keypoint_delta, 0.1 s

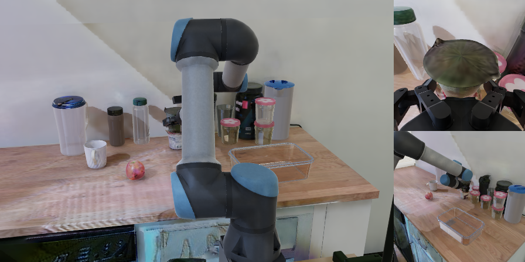R -80 602 1700, -32 50 80, 93 -1 37, 85. Camera 710, 0 35 94, 100 0 0

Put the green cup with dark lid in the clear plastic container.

R498502503500501500500501500
